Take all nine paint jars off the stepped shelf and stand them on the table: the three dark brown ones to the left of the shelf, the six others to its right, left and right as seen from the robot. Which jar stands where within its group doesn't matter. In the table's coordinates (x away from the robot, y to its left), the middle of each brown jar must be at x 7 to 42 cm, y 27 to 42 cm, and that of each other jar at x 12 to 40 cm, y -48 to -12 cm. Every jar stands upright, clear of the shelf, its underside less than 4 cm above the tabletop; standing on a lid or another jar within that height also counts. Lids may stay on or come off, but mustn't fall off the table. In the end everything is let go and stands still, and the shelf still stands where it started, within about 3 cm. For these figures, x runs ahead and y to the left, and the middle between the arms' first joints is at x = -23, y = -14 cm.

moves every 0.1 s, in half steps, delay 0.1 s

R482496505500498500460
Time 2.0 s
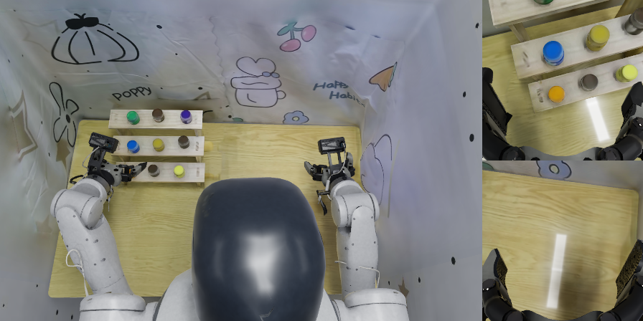C570 R567780356489562578599500514121e578771235 L421774357522560577596501472121e434766241

R461494509500496500460
R432490517500494500460
R414486523500492500466
R398480526500486502478
R392480528500484502490
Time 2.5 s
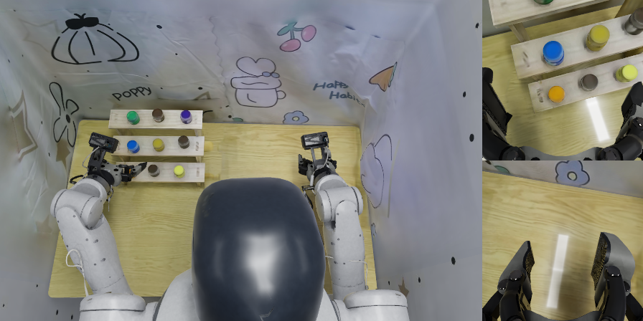C570 R551778360485562577598499520058e573771242 L421774357522560577596501472121e434766241

R391478530500484500500
R389478529500482500500
R389478529500482500500
R392480528498482500500
R392478528500482502500
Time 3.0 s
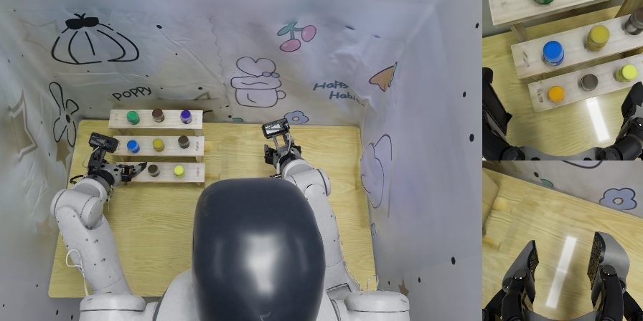C570 R527774367475563573595499533056e565770255 L421774357522560577596501472121e434766241

R391476530500482500500
R392478528500480500500
R390476527500480500500
R392478528500484500500
R390476527500484500500
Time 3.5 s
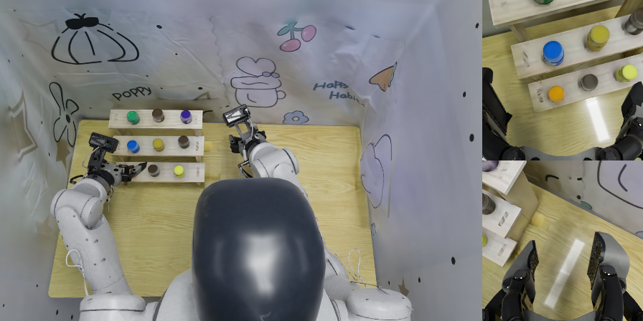C570 R497769374463564568588499548056e554764270 L421774357522560577596501472121e434766241

R392478528500484500500e467458564
R392476528500486500500e471452566
R410480525500490498500
R422480520500492500500
R445486514
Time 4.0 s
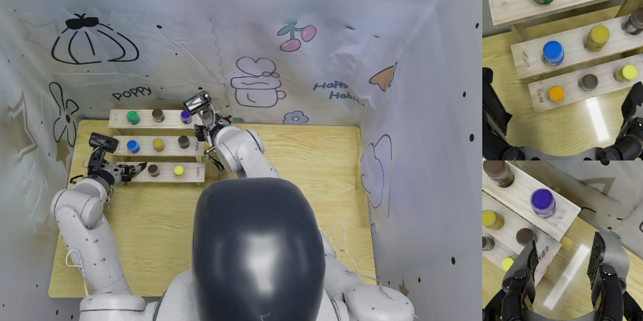C570 R474765381457564563582500557056e546755282 L421774357522560577596501472121e434766241

R459490509e498474530
R480496504e508484523
R500498504
R504502502
hold
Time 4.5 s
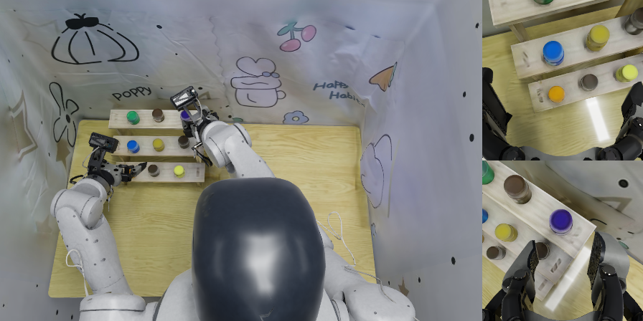C570 R468763382456564563582500558056e543750287 L421774357522560577596501472121e434766241

hold
R485520513
R470538526
R468544528
R472540528e494470528
R480530523500498500495e502472528
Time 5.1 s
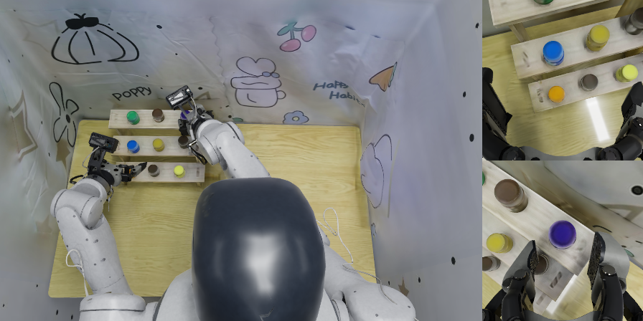C570 R462771387455564562582502558056e541747289 L421774357522560577596501472121e434766241

R492524521500500496495
R497514514500500498468
R494504504500500500470
R496500500500500500482
R498500500500500500489e508496507
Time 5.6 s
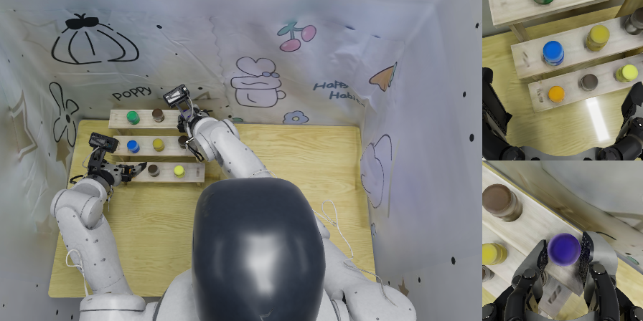C570 R461774390456564563582500558034e541744292 L421774357522560577596501472121e434766241

R500490498500500500489e513494511
R506480498500500498489
R509462491
R512450481
R514444479
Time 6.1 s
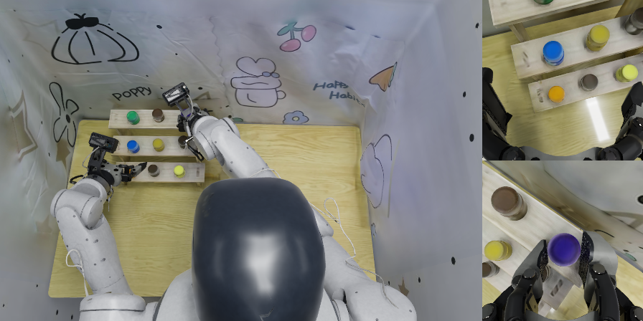C570 R462768388456565562582500558034e544743294 L421774357522560577596501472121e434766241

R516446481e529502510
R509466491e523498510
R506486500
hold
hold
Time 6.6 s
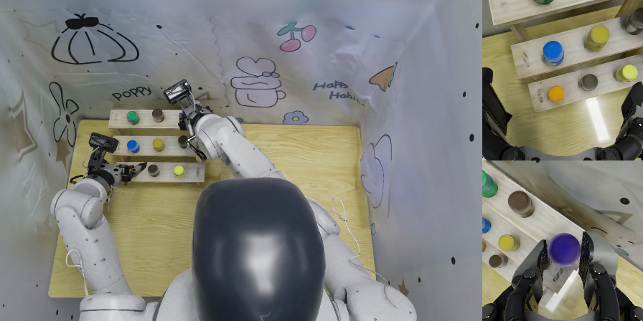C570 R464761386456565563582500558034e547744295 L421774357522560577596501472121e434766241

hold
hold
R518510499 L506498504500498500460
R536518499 L509496511500498500460
R562536499500508500490 L519490520500496500460
R578544498500514500490 L522490524498492500466
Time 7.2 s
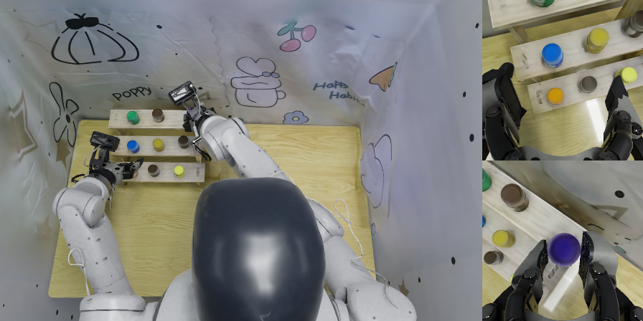C570 R469763385456564563582500557034e551747293 L422773358520560577596501474083e435766242

R589556497500518500490 L528488526498490500478e507500519
R594562497500520500490 L528484528500488500490e505500518
R595566493498522500490 L528486528500490500500
R595568493498524500490 L528486526500490500500
R591568493500526500490 L526488524498488500500
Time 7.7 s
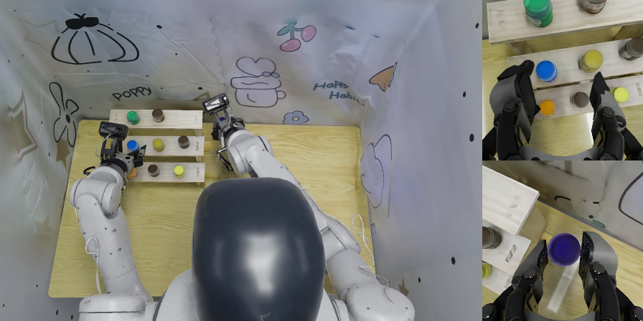C570 R491777384468564570591500542034e563757285 L427771365512561578599501484056e438766247

R591570491500526500490 L526488524498488500500
R589572491498524500490 L526488526498490500500
R589572493498524498490 L526490524498490498500
R585576495500524498490 L524488524500488498500
R581580494500522500490 L526488526498488500500e510496525
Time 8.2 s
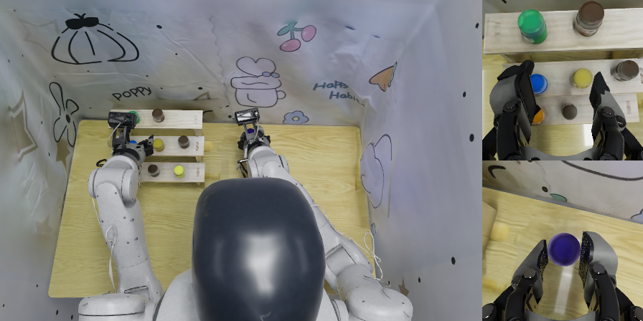C570 R513794383484564575598500521034e571764274 L433768371503563578600500496056e443766253

R569582495498516500490 L528488528498488500500e510494531
R558578497496512500490 L528486528498490502500
R540566499498508500490 L530488528498490500500
R528558502 L532486531500490498500
R516546501 L528488526
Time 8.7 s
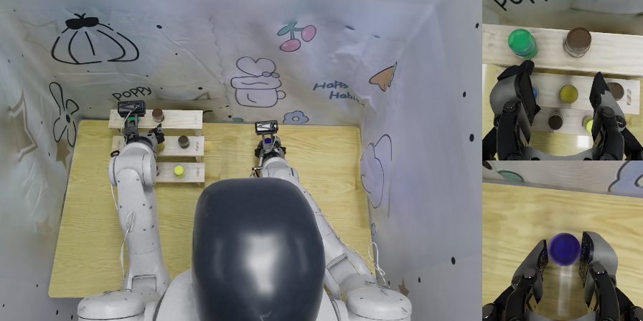C570 R527811383493564577600500510034e573767267 L438766377494564576600500508056e447764260

R508536501 L522490522
R502522502 L515494515
R500516502 L511496511
R498508502500500500522 L506498506
R498502502500500500522 L502498502
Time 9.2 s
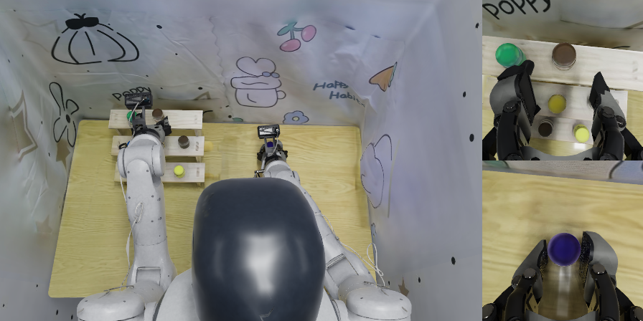C570 R529819383493564576600499509039e572767267 L443764382493564577600500509056e449763265

R498498502500500500516
hold
hold
hold
L500516520
L499536540
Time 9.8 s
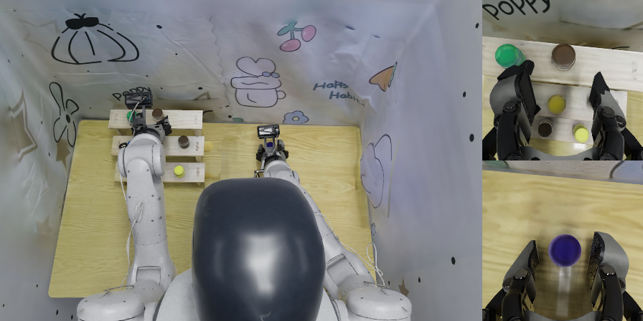C570 R529818383493564576600499509055e572767267 L443764383493564577600500509056e449763265

L496546546
L495544542
L494532532498498500495
L494524522498498502495
L495512514500500502468
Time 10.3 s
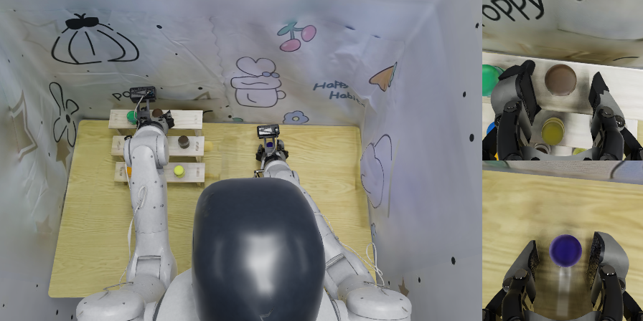C570 R529818383493564576600499509055e572767267 L442774392493565576600500510052e449761270

L496506506500500500471
L496500504500500500482
L498500502500500500488
L498490498500500500488
L498482496500500500488
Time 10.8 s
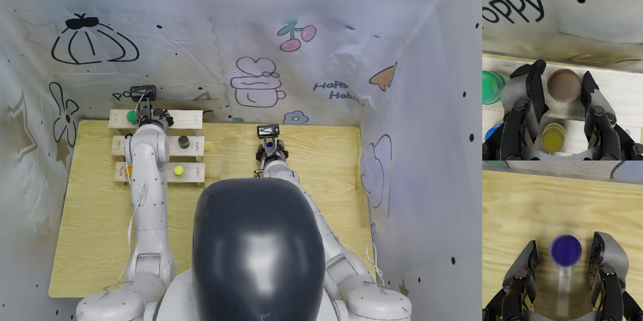C570 R529818383493564576600499509055e572767267 L442775393493565576600500510035e449761271

L499462488
L500450478
L502442476
L502444476
L503466486
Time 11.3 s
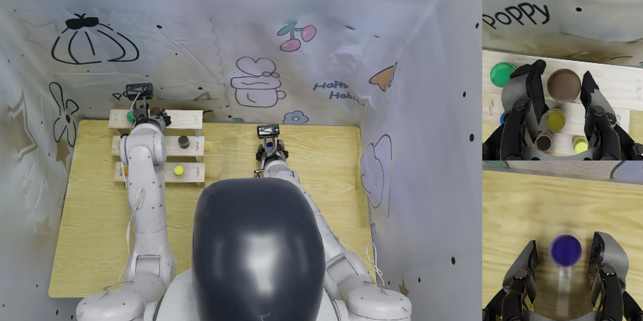C570 R529818383493564576600499509055e572767267 L442765388493565575600500510035e449761271

L502486498
hold
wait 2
R499486492 L485508489
R497472482 L468518475
R482458469 L443532457
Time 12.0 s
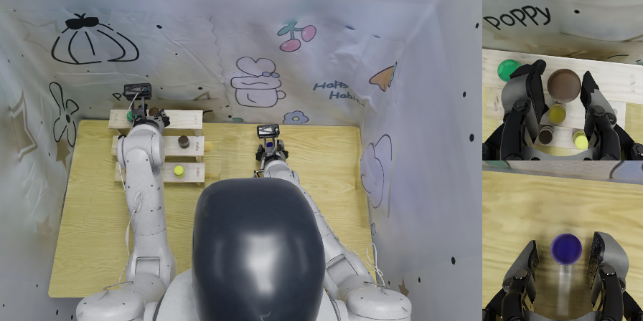C570 R528816382493565576600500509055e572767267 L441762386493565576600500509035e448761269

R467456459 L428538444
R443456455500494500500 L415546435
R434460453500490500500 L409550433
R423464454502488502500 L407556433
R419470458502488502500 L409558435
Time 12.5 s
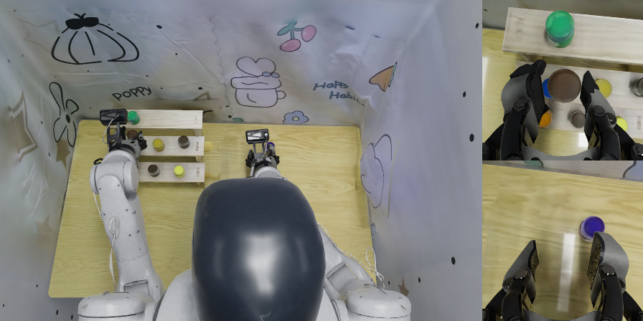C570 R518806373491564576599499512055e572768263 L423773372494564576600500509035e442766254

R415476459500486502500 L409562437
R413478461500486502500 L408564441
R413480463500486500500 L410572445
R411480463500484500500 L412576447
R411482463500484502500 L416582451
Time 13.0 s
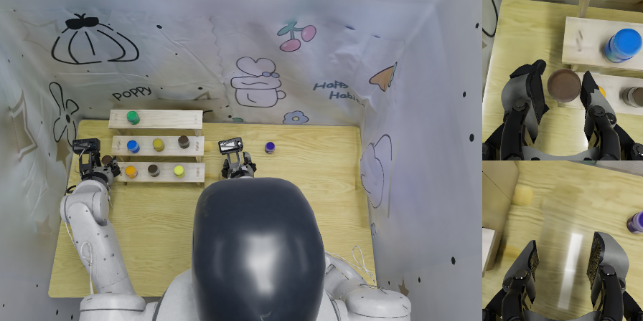C570 R498800363483565574597499523055e566768263 L401788358493564577600500509035e435766239

R412486465500486500500e454498494 L417586457
R412486465500486500500e450498494 L432586467
R409488461500486502500 L444580474
R411488463500488502500 L461570483
R411488463500490500500 L471562490
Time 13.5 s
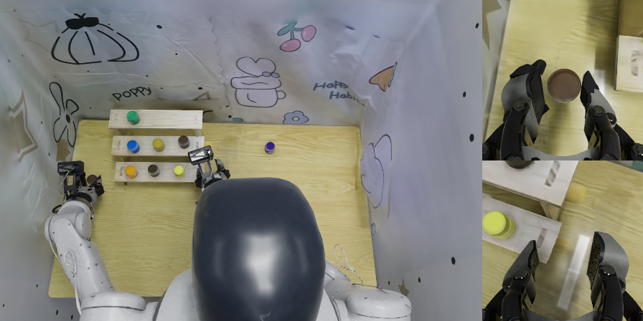C570 R474797354473564572593499536055e555767263 L384810350493564576600500510035e429765234

R422486470500492500500 L484546497
R434488473500492500500 L492534501
R455492482 L496520504
R467494485 L496514502
R483498493 L496504502502500500521
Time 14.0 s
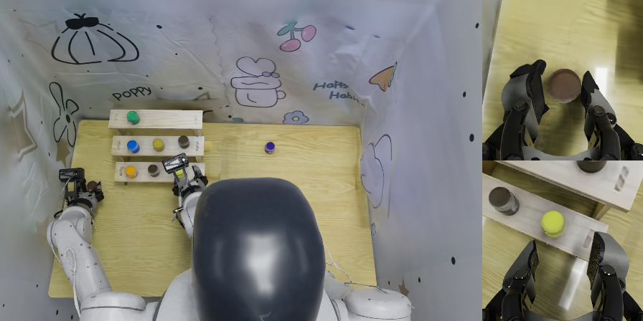C570 R461794349470564571592499540055e547765264 L382819350493565576600500510035e428765234

R492498495 L496500502502500500521
L496500502500500502516
hold
hold
L498498500
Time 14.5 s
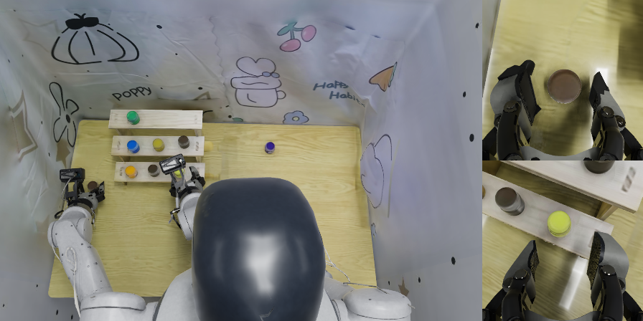C570 R459794348470564571592499540055e544764264 L382819350492565576600500510055e427765235

L496498500
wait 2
R489520513
R476538524
R477544532
R481540535
R488532529498502502496
R490524521e490484525
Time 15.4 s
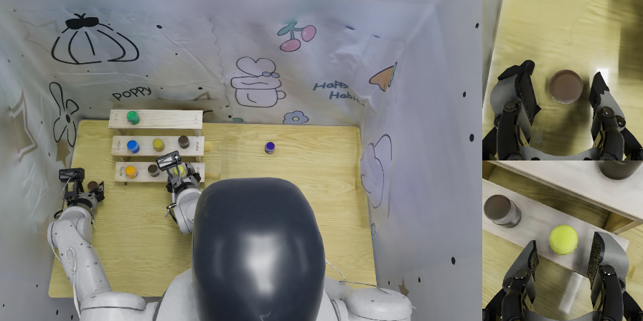C570 R455803354470564571592499540055e540762266 L382819350492565576600501510055e427765235

R493512513500500500469e500488526
R499502510502498498470
R502504504500500498482
R502504502500500500489
R502494496500500500489
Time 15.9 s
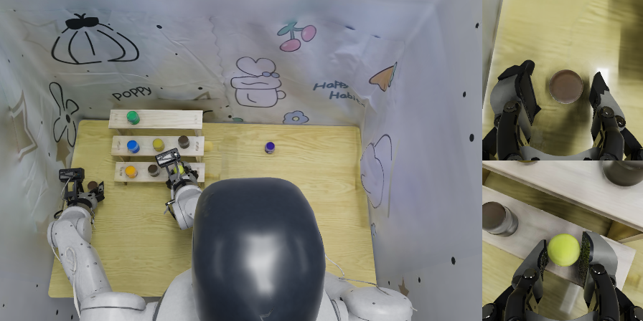C570 R454805357470564571592500540034e539760270 L382819350492565576600501510055e427765235

R505484492500500500489
R508470479
R515464465
R515460461e534514497
R515458463e530512498
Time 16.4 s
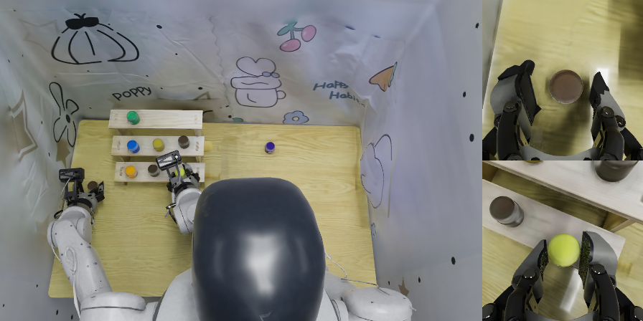C570 R456798351470565570592500539034e543762269 L382819350492565576600501510055e427765235

R510472481
R502490494
hold
hold
hold
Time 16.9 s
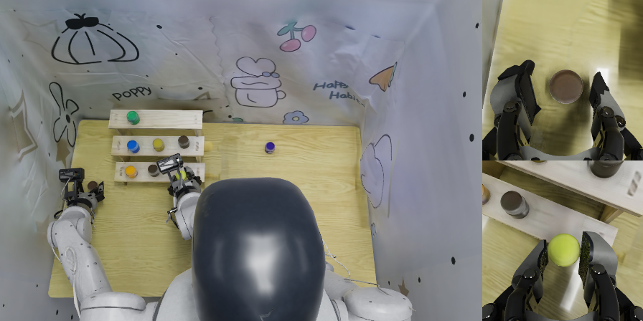C570 R457794348470564571592500540034e547763268 L382819350492565576600501510055e428765234

R520504504498502500490 L507482492
R540506507 L513464485
R571508516500510500490 L537446487
R591512519500516500490 L559438491
R605516522500520500490e539522461 L580434500500504498500
R612518525500524498490e532522452 L592438507
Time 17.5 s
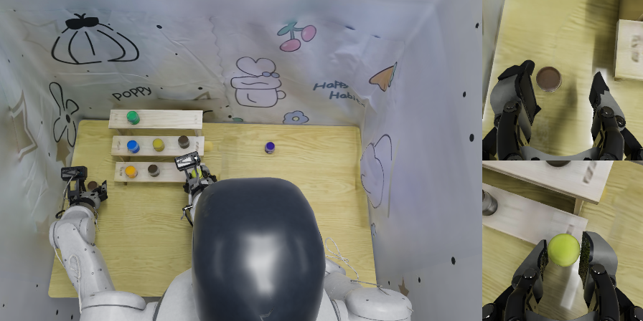C570 R475795352476563574595499531034e556766265 L392806347492565575600501509055e433765230

R615524521498530500490 L599442516498504498500
R613524523498530500490 L603448520496506500500
R610526525500530500490 L604448528498506500500
R612528527500530500490e502510452 L604450532498506498500
R610534525498528500490e492510447 L606454532498508498500
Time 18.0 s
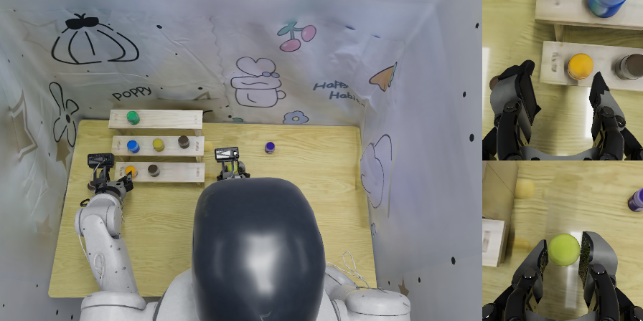C570 R504801359497563577600498506034e563770257 L416793352495568573600501506055e442767232

R605542520498528504490 L606456534498508500500
R591542519500520502490 L607460539498506500500
R583546519498516500490 L609460541498506498500
R565546517498510498490e490502479 L609464541498506498500
R549542514e485502481 L607466541500506498500
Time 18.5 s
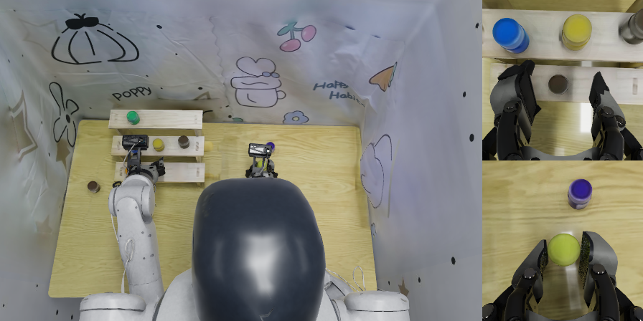C570 R525811364509563577599499490034e563771250 L442784361498570571600501502055e450767241

R526540504 L596472536
R518534505 L580476530498504500500
R508524505 L557484520e500496530
R504516502 L541486515e490498521
R500506502500500502522 L519494508
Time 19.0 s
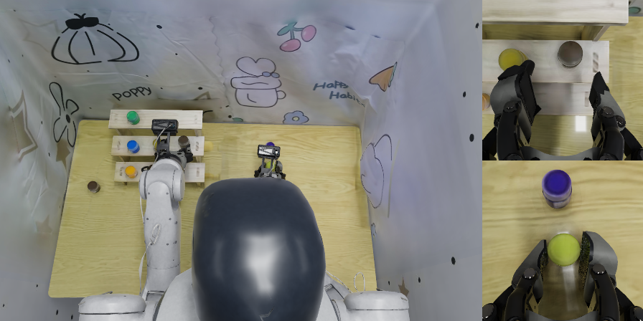C570 R529818365509564576599499488034e562771248 L458779367500571570600500500055e455766249

R500502502500500502522 L508496503
R500500502500500500516e488500495
Re488500495
hold
R500504498
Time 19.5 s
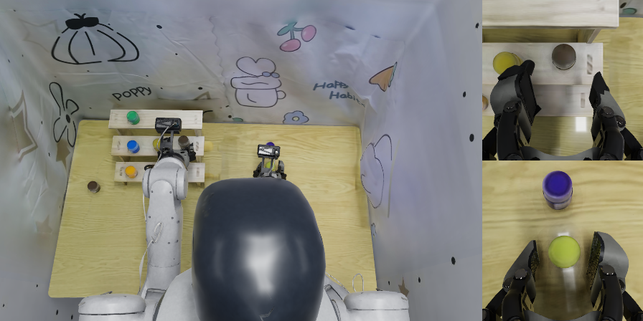C570 R529818365509564576599499489054e561771248 L460779367500571570600500499055e454766250

hold
hold
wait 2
L501520518
L501538534
L501548538
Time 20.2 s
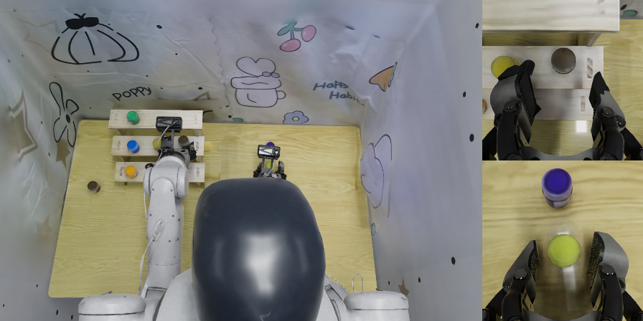C570 R529818365509564576599499489054e561771248 L460782371500571570600501499055e454766252

L501546538
L500536528500500498495e481498517
L498526520500500498495e479500512
L497514512500500502469
L502508506500500500471
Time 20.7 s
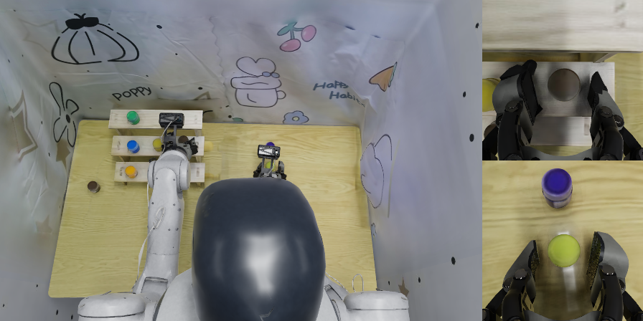C570 R529818365509564576599499489054e561771248 L460790377500571570600500499040e452765256

L502502504500500500482
L500502500500500500488
L500494496500500500488
L501484492500500500488
L500470476
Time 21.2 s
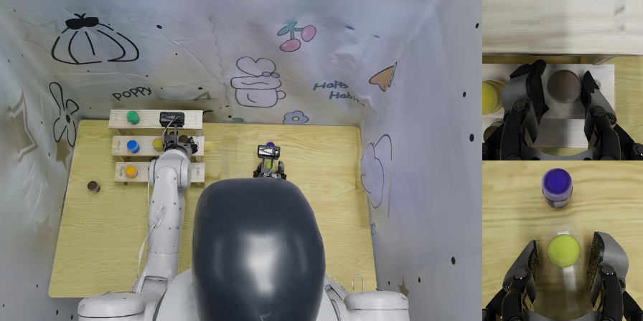C570 R529818365509564576599499489054e561771248 L460789377500571570600501499035e452765255

L501464460
L501460458
L501458460e492504479
L500474478e491502489
L501492492
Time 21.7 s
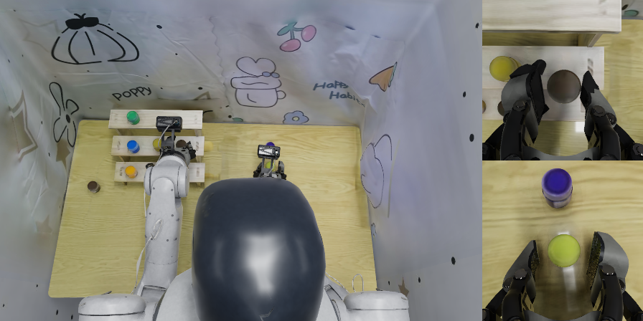C570 R529818365509564576599499489054e561771248 L460780369500571571600501500035e451766252

L500504496
hold
hold
hold
hold
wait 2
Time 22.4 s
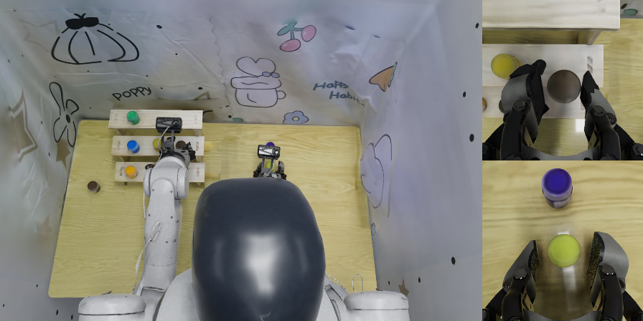C570 R529818365509564576599499489054e561771247 L460780368500571571600501499035e450766250

hold
R502484494 L481506492
R503466486 L463512483
R521444490 L434522471
R537432495502496500500 L419526462
R563434513502492500500 L401532454
R582444525502490498500 L395534452
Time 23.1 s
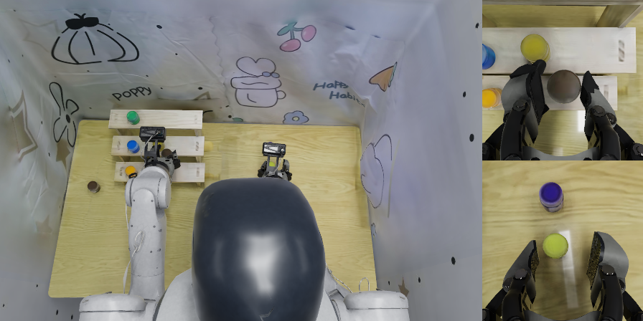C570 R535806363505565576600501492054e568771246 L445785361501570571600500498035e443767241

R598456534502490496500 L392536449
R599464538502490498500 L392534449
R594474535502494498500 L392536449
R584478531502496496500 L389536451
R562484525 L391542451
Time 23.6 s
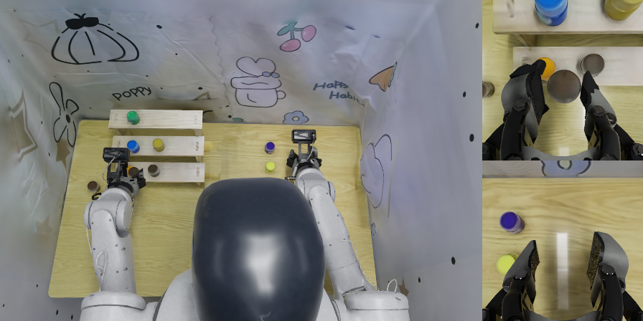C570 R556799371499565576600500501054e580770249 L418793349501570571600500498035e433765229

R552490522e511496511 L391544453
R533494515e504498506 L395552456
R523496510 L395558458
R510496505 L410562465
R508498503 L424562470
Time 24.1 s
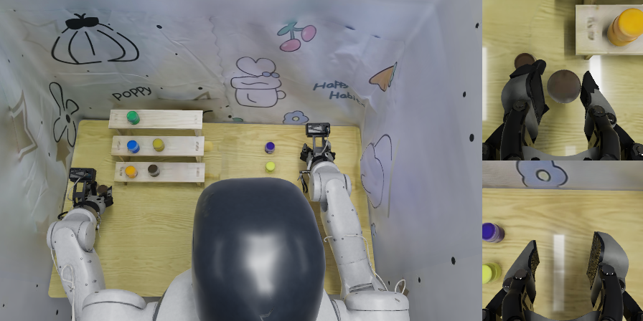C570 R564797375499564577600500501054e583769251 L393805339500570571600501499035e425762222

L449558482
L463556487
L480546496
L490536501
L498524504
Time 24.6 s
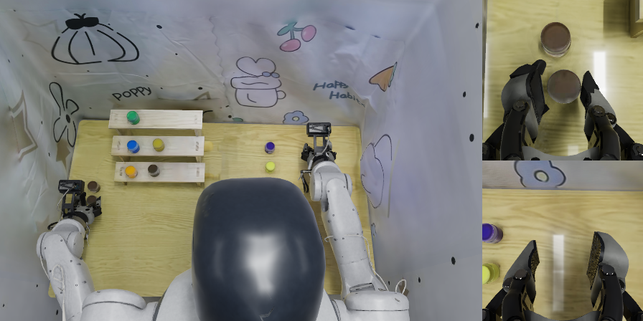C570 R564797375500564577600499501054e583769251 L385816336500571571600500500035e422761222

L498516502
L500508502500502500521
L500504502500502500521
L500502502500500500516
hold
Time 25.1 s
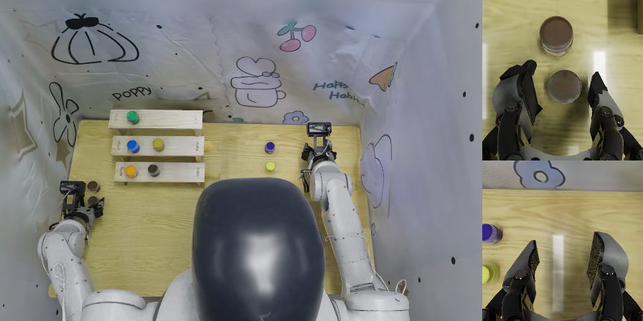C570 R564797375500564577600499501054e583769251 L384819337501571571600500499053e422761223

hold
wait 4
L507482492
L511464483
L537444487
L561438493
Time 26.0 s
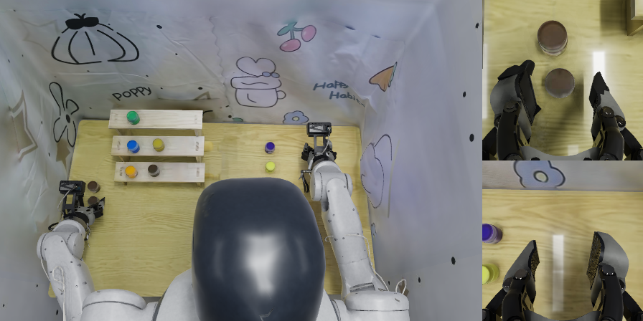C570 R564797375500564577600499501054e583769251 L387813335500571570600501500055e425761221

L590438509500496500500
L601446518500494500500
L614454529502496498500
L612460533502494498500
L613464541502494498500
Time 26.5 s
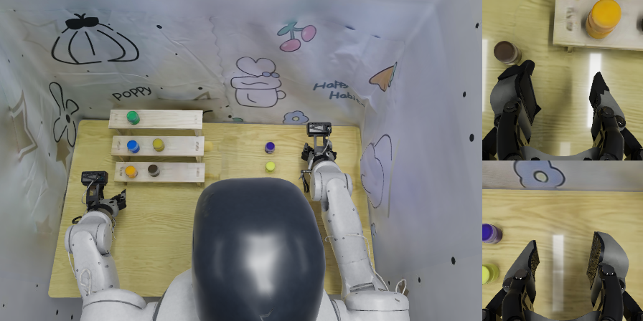C570 R564797375500564577600499501054e583769251 L411801340495571570600501506055e436763220

L615468545502496498500
L601474540
L584478533502500498500
L556484522
L543488517
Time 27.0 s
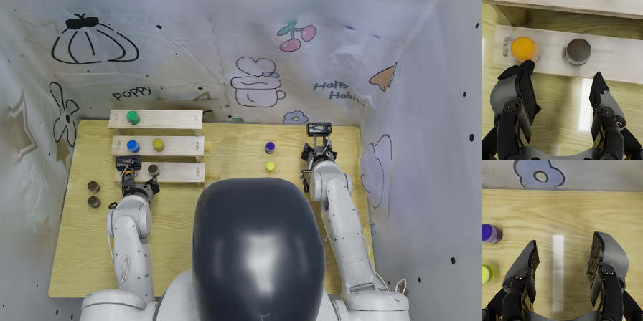C570 R564797375500564577600499501054e583769251 L434795348493571570600500509055e445766226

L519494508
L508498503
hold
hold
L497522516
L494540532
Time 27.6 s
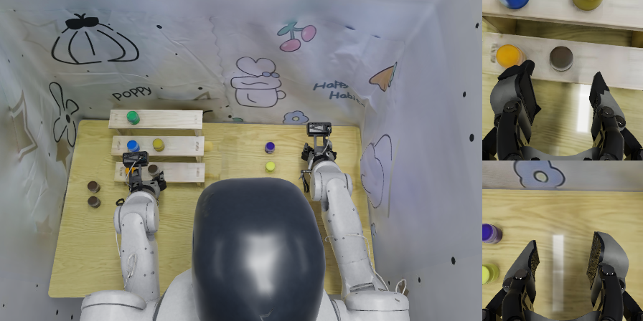C570 R564797375500564577600499501054e583769251 L436795350494570571600500509055e447766228

L491546537
L491544537
L494534528498500500495
L496524520498500500495
L497512514500500502469
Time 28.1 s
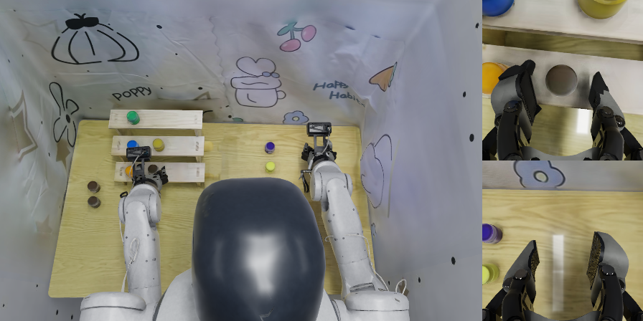C570 R564797375500564577600499501054e583769251 L435805358494571570600500509051e446767235

L498506506500500502471
L498502502502500500482
L498500500502500500488
L498492496500500500488
L499484492498500500488
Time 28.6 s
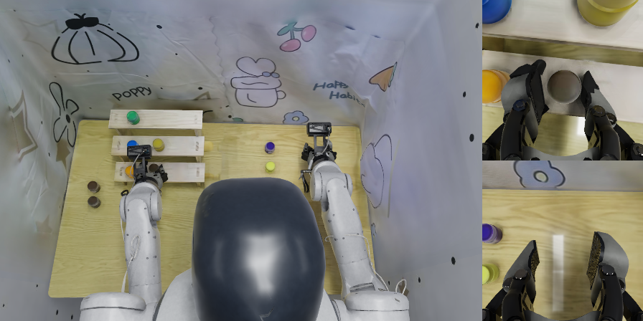C570 R564797375500564577600499501054e583769251 L435806359493571570600500509035e446767235

L500470476
L501462460
L503458456
L505456458
L504474476
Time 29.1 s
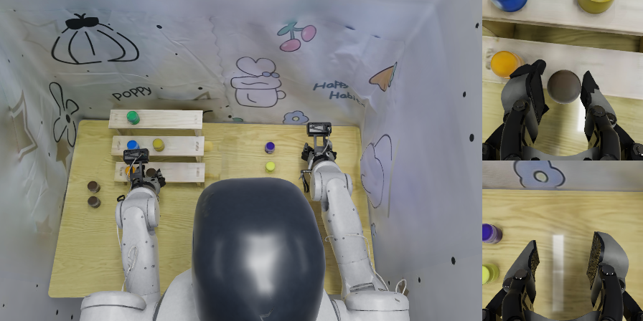C570 R564797375500564577600499501054e583769251 L435797352493571570600501509035e446767230

L503492492
L502502496
L502502496
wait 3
L485502489
L467504481
L438510467
